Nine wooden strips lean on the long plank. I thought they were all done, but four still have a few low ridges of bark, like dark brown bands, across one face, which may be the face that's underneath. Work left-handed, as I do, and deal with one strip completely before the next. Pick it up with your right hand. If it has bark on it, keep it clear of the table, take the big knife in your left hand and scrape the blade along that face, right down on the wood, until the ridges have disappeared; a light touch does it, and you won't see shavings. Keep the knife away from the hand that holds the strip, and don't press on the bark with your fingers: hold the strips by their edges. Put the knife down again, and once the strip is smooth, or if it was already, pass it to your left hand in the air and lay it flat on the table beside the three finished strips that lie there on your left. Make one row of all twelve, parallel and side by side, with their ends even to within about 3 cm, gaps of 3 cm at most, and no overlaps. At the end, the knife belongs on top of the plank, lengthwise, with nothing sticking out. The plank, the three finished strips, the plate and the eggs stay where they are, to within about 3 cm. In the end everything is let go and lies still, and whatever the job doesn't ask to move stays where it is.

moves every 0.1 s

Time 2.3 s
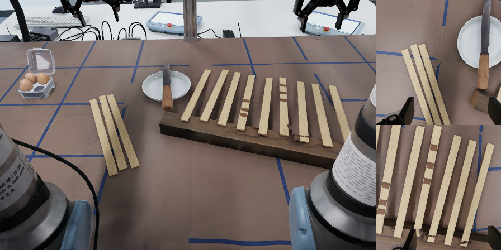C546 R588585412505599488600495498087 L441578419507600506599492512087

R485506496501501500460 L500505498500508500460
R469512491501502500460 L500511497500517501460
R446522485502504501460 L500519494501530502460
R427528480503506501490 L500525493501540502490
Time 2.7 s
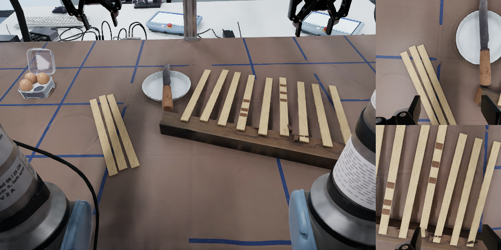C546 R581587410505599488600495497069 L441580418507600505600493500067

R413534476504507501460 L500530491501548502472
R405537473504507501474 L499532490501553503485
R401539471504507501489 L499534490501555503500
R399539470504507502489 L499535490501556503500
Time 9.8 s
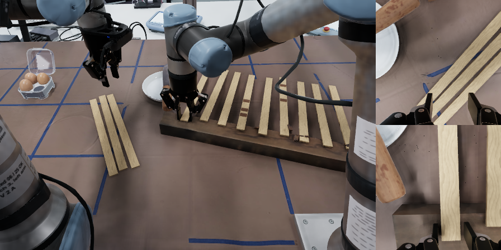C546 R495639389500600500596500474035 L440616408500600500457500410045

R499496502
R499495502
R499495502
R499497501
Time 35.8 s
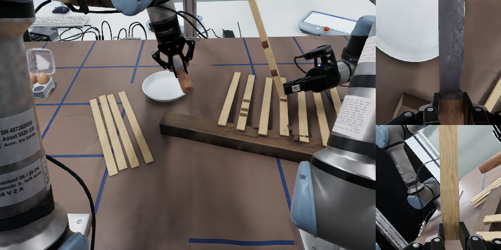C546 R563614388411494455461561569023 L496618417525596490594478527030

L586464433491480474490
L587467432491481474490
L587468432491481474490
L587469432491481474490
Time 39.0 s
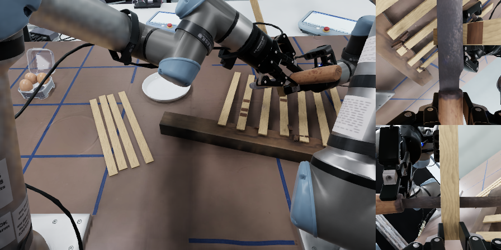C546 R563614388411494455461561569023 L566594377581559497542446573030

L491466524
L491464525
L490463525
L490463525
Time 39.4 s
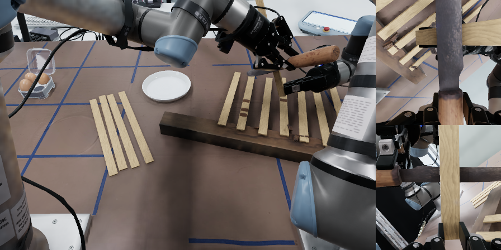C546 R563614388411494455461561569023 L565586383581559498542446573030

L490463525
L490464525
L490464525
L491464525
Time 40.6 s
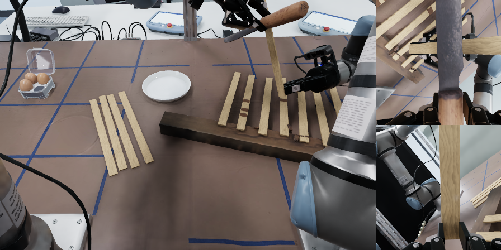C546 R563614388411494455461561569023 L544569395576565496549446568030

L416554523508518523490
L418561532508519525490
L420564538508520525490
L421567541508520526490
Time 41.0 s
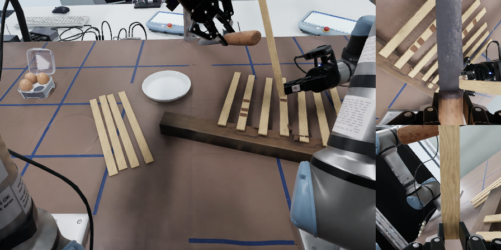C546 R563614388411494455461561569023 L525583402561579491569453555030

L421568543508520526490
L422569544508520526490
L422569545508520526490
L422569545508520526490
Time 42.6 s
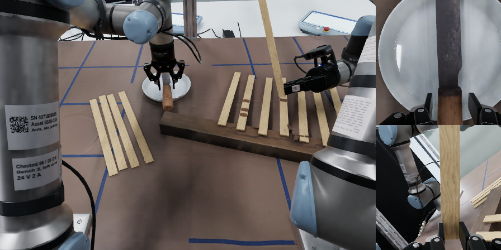C546 R563614388411494455461561569023 L479642431501600498600500508046

L499473498
L496459496499511500500
L493448496501521500500
L488449492501534500500
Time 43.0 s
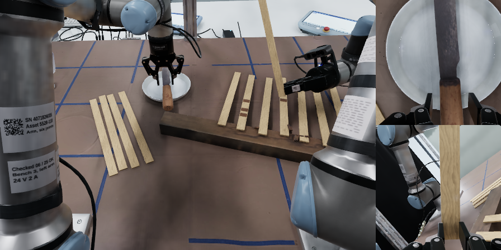C546 R563614388411494455461561569023 L479635430500600497600500501046

L483452489501543499500
L478459486501548499500
L474464483501551499500
L470471480501553499500
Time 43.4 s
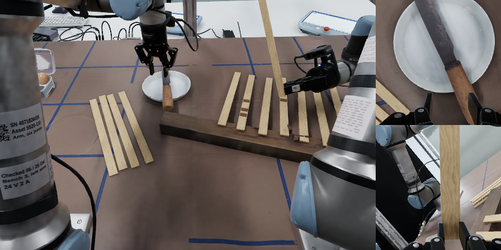C546 R563614388411494455461561569023 L474624427500600498593499463046

L467475478501553500500
L465480477501554500500
L463483476501554500500
L462487475500554500500
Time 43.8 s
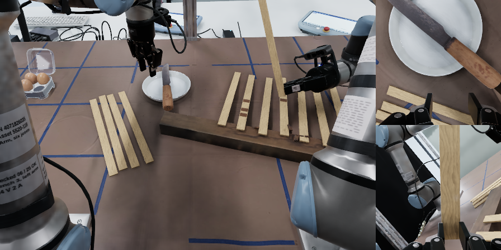C546 R563614388411494455461561569023 L465619422499600498568499426046

L462490475501554499500
L461492475501554499500
L461494475501554499500
L461495474501554499500
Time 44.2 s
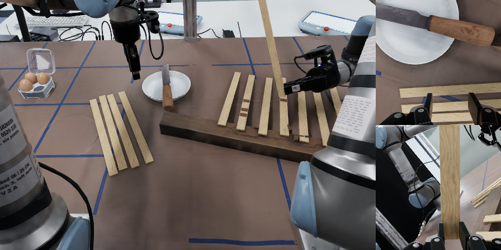C546 R563614388411494455461561569023 L456617417499600499529500404046

L461496474501554499500
L462497474501553500500
L463498475501553500500
L468498478501546500500
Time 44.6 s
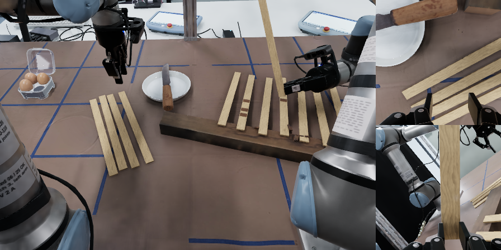C546 R563614388411494455461561569023 L447617411500600500484500401046

L472498482500539500500
L481498487500527500500
L488499492500517499500
L493499495500509499500
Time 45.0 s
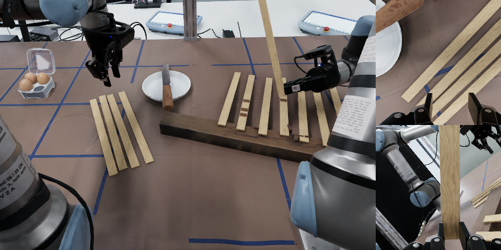C546 R563614388411494455461561569023 L441617408500600500459500409046

L497499497500504499500
L499499499
hold
hold
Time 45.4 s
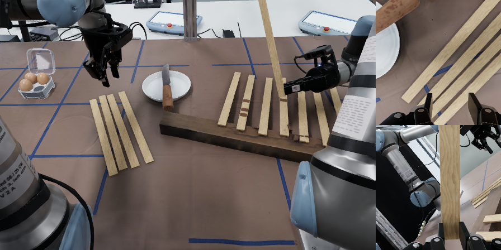C546 R563614388411494455461561569023 L441616408500600500457501410046

hold
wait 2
R497505500503501492490
R494510501506502485490
R486515502511503473490
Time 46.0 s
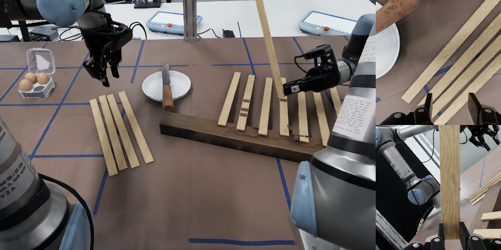C546 R563615388410500456465562570023 L441616408501600500457501410046

R480518502515505463490
R474518503517506457490
R470516503519507453490
R468514504520507451490
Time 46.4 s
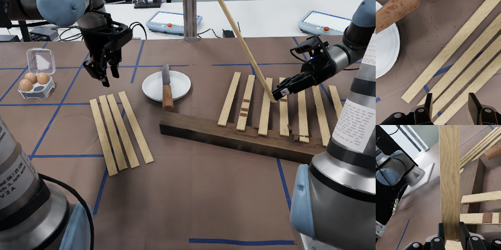C546 R557620388415535461489561578023 L441616408501600500457501410046

R468512504521508450490
R468511504521508450490
R468509504522508450490
R467508504522508450490
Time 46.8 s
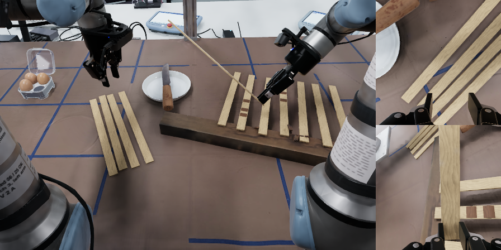C546 R549623389437573473516547587023 L441616408500600500457501410046

R467507504522508450490
R467505504522508450490 L513500503
R468504504522508451490 L526500505
R472502504520507458490 L548500509
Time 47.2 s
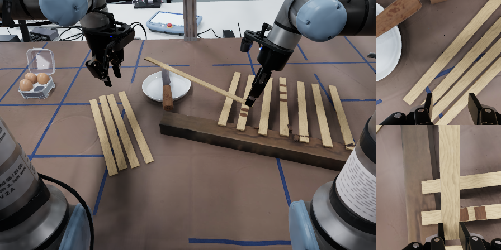C546 R541625390473596488536522591023 L443616408500600500457501410046

R476501504517506464490 L565500513
R483500503512504476490 L579500515
R489500502508502485490 L588500517
R494499502505501492490 L591500517
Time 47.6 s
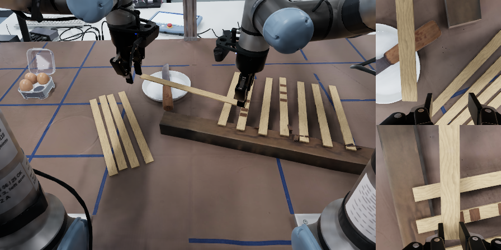C546 R537626390496600499542503591023 L461616411501600501457501410046

R497499502503501496490 L591500517
R499499502 L579500514
L567500512
L546500507
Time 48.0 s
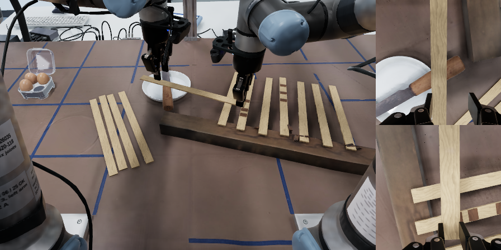C546 R537626390499600501543500590023 L480616414501600501457501410046

L528500504
L515500502
L507500501
L503500500
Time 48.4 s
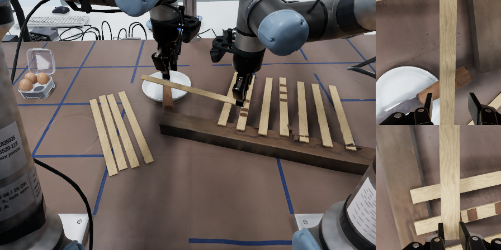C546 R537626391499600501543499590023 L485616415501600501457501410046

hold
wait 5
L500513501
L500525501
L501533501
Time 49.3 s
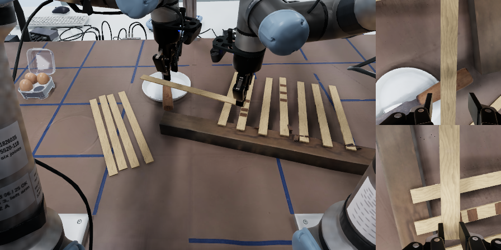C546 R537626391499600501543500590023 L486618415500600500457501410046

L501537501
L500529501500501500460
L500520500500501500460
L500512500500501500460
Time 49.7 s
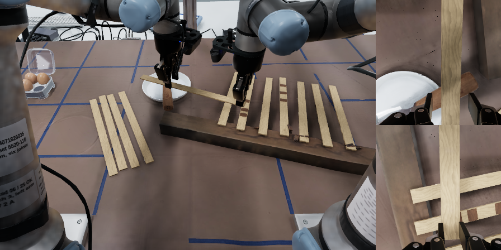C546 R537626391499600501543500590023 L486625415500600500457501410039

L500506500
L500503500500500500466
L500502500500500500476
R500500500500500500523 L500501500500500500476
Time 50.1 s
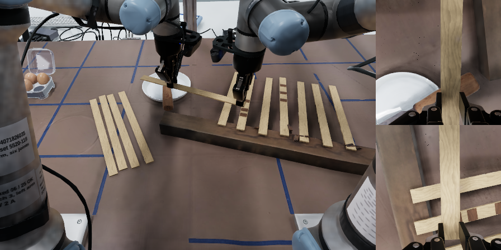C546 R537626391499600501543500590023 L486626415500600500457501410023

R499500500500500500523 L500501500500500500476
R499488499500502500523
R499477499500505500523
R497472498499518500522 L485500496500502500490
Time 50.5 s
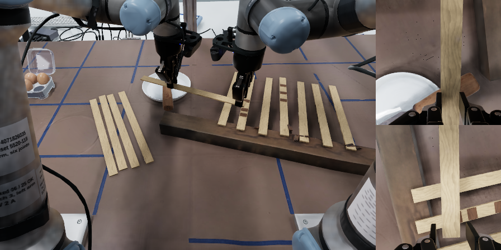C546 R536624390499600501545500589043 L486627415500600500456501410023

R495470497499530500505 L469500492500503500490
R490480495499541500490 L445501486500510500490
R486490493500548500490 L426500481500516500490
R484501492500551500490 L411501477500522500490
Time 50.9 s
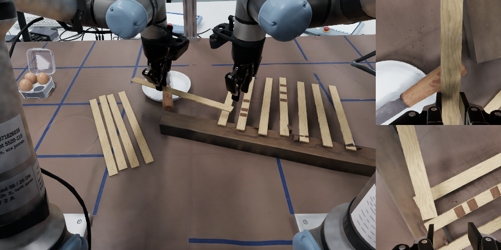C546 R534618389499600500569500572042 L475627413500600500450500413023

R483509491500553500490 L403501475500526500490
R483515492500554500500 L399501473501528500490
R484520491499554500500 L397501472501529500490
R485522492499554500500 L397502472501529500490
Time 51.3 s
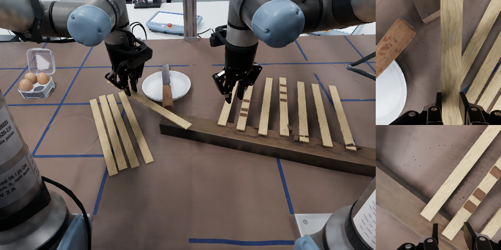C546 R530621388499600501594500535035 L450628408500600500432500427023

R486523492499554500500 L397502472501529500490
R487523492499554500500 L399511473500529500490
R487523493500553500500 L401521473500529500490
R486526492500541500500 L418542478500526500490
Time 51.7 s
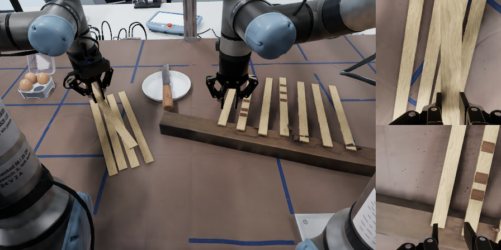C546 R527626386500600500600500491035 L426631402500600500416500445023

R484530491500529500500 L435560482500523500490
R487524492500517500500 L457562488501516500490
R491518494500509500500 L474560492500511500490
R495511496500504500500 L487543496500506500514
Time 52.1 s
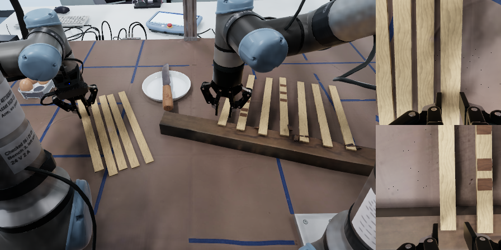C546 R524632385500600501596501472035 L413645399500600500409500459023

R497506498 L494527498500503500507
R499503499 L497515499500501500507
R499502499 L499507500500500500507
L499494500500500500505
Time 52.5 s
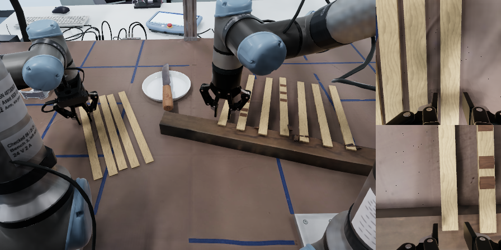C546 R523633384500600501596501471035 L412650399500600500408500460031

L500484500
L500475500
L499467501
L499473501
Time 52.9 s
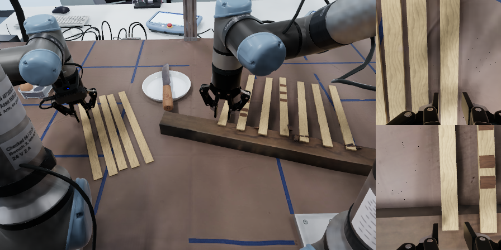C546 R523633384500600501596500471035 L412646399500600500408500460030

L499480501
L499487501
L500492501
L500495501
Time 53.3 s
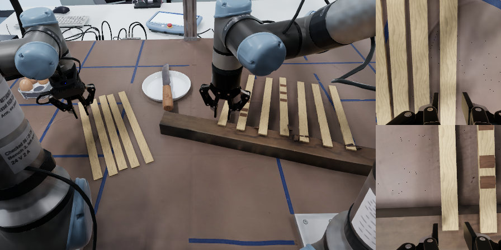C546 R523633384500600501596500471035 L412642399500600500408500460030

L500496501
L500498501
hold
hold
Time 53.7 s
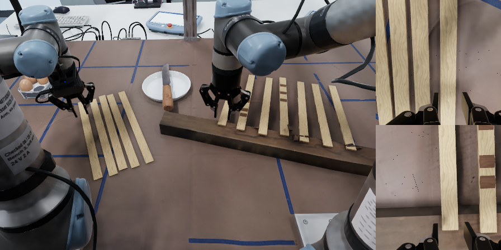C546 R523633384500600500596500472035 L412641399500600500408500460030

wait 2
R501506501 L500499500500499500500
R501512502 L500496500500498500500
R501516502 L500492499500496500500
R501520501 L500488499500494500500
R501517501 L500485499500493500516
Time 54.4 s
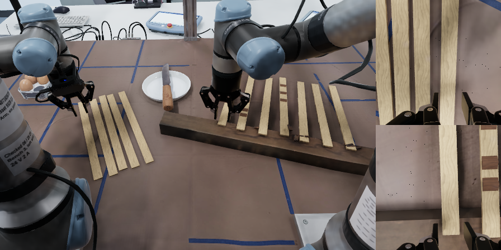C546 R523636384500600501596501472035 L412640399500600500409500458030

R501515500 L500482500500492500516
R501510500 L502479500500490500516
R501507500 L503477501500489500516
R500504500499500500464 L506476502500488500500
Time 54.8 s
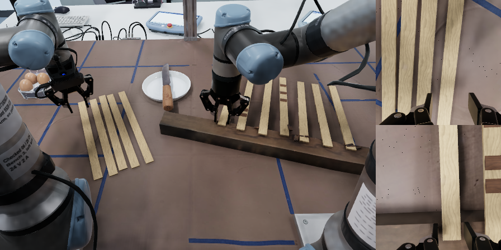C546 R523639385500600501596501472035 L412635399500600500413500451046

R500502499499500500464 L508475502500487500500
R500500499499500500464 L511475503500487500500
R500498499 L513475504500487500500
R501483500500500500475 L516476505500487500500
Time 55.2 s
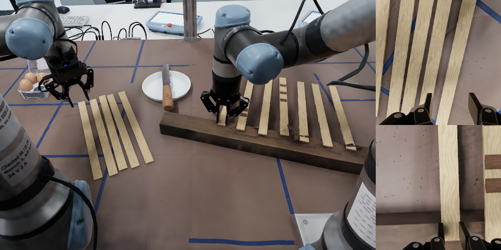C546 R524639384500600500596500472023 L415629400500600500419500442046

R502468501500499500477 L518478506500486500500
R505459501498488506477 L520480506500486500500
R509454502496477512477 L522481507500486500500
R515457502494468519490 L523483507500486500500
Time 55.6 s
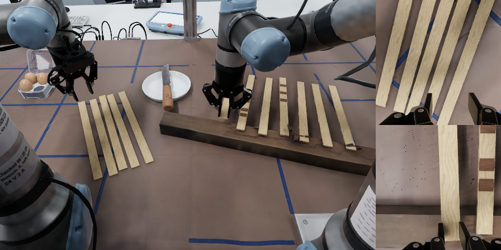C546 R525631384496600498598504479023 L419624401500600501426500433046

R520461503493463525490 L524485508500486500500
R524467503493461530490 L525486508500486500500
R527471504494461533490 L526488508500486500500
R530476504496463536490 L526490508500486500500
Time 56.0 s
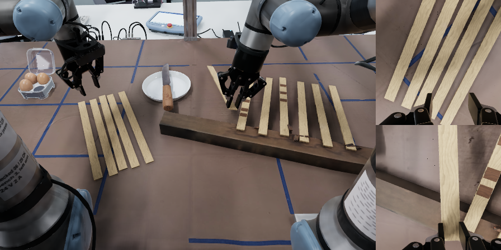C546 R530623385475596487596526510023 L425621403500600501435501424046

R531480505497464539490 L526491508500486500500
R532483505500466541490 L526492508500487500500
R533486505501468543490 L526493508500487500500
R533488506503470544490 L524494507499488500500
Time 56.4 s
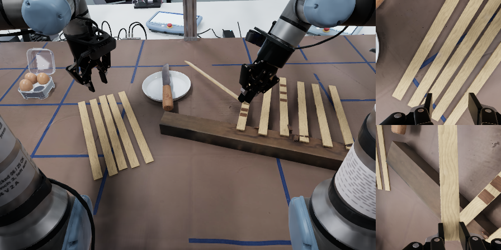C546 R538619385451583474575555535023 L431618405500600501443501417046

R534490506504472546490 L523495507499489500500
R534491506506475547490 L521496506499490500500
R534491506507477548490 L519496506500491500500
R534492506508480549490 L516497505500492500500
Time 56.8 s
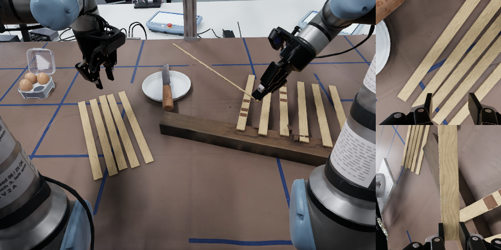C546 R546617386430561464540576552023 L437617406500600501451500413046

R534492506509483550490 L514498504500493500500
R534492506509486551490 L511498504500494500500
R534492506510488551490 L510499503500495500500
R533492506510492551490 L507499502500496500500
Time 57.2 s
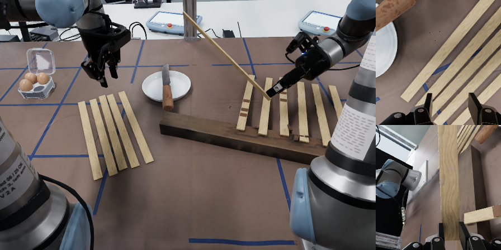C546 R554616386416532457499579561023 L440616407500600501456501410046

R533492506511494551490 L504500501
R528493506509497544490 L502500500
R525495505508499538490
R517496504505500526490
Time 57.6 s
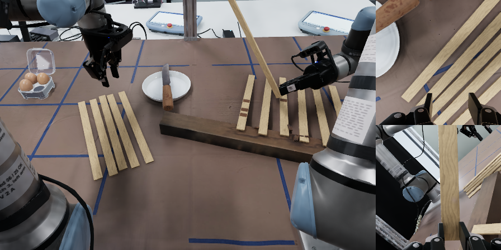C546 R561614387411503455468567567023 L440616408500600501457501410046

R511498502503500516490
R506499501502500509490
R503499501501500504490
hold
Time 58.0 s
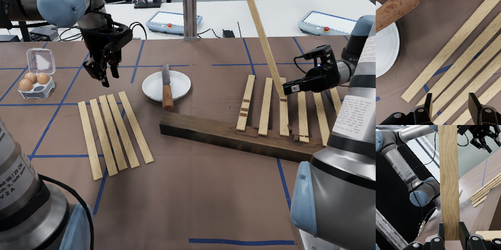C546 R563614388411495455462562569023 L440616407500600501457501410046

hold
hold
hold
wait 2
R497505500503501493490
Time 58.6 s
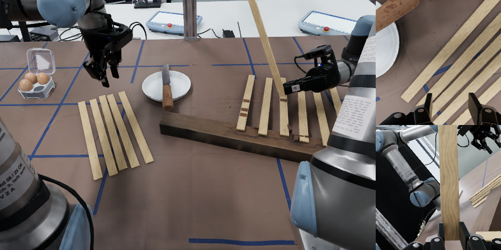C546 R563614388411494455462561569023 L440616407500600501457501410046

R494510501506503486490
R486515501511505476490
R479517502515507467490
R473517502518508460490
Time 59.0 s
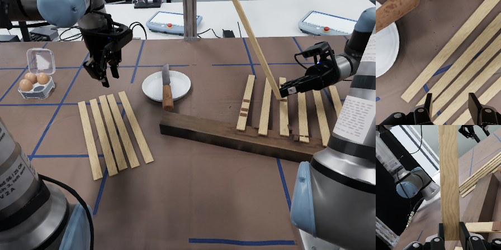C546 R561617388410513458475562574023 L440616407500600501457501410046

R469516503519509456490
R467514503520509455490
R466513503521510454490
R466511503522510454490
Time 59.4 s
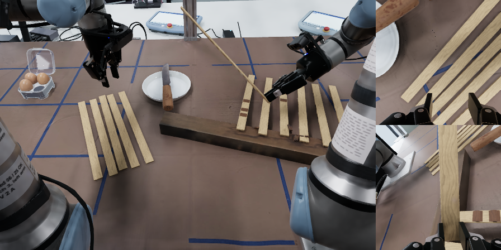C546 R553621389421552469503554584023 L440616407500600501457501410046

R466510503522510453490
R466508503522510453490
R466507503523510453490
R467506503523510454490 L514500503
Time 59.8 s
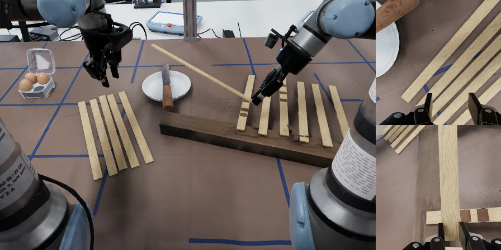C546 R545624390447583484527534590023 L440616407500600501457501410046

R467505503523510455490 L527500506
R471503503520509462490 L549500510
R475501503517508468490 L566500514
R483500502512506478490 L580500516
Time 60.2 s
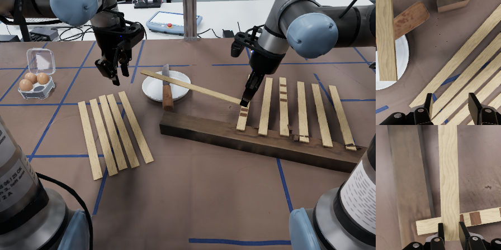C546 R538626391478598501541508591023 L450616409500600501457501410046

R489499501508504487490 L588500517
R493500500504502493490 L591500518
R496500499502501497490 L591500517
R498501499 L579500515
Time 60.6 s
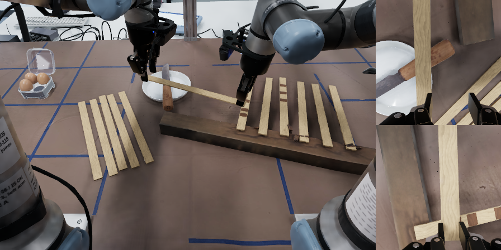C546 R537625391487599506543500590023 L472616413500600501457501410046

L567500512
L546501508
L529501505
L516501502
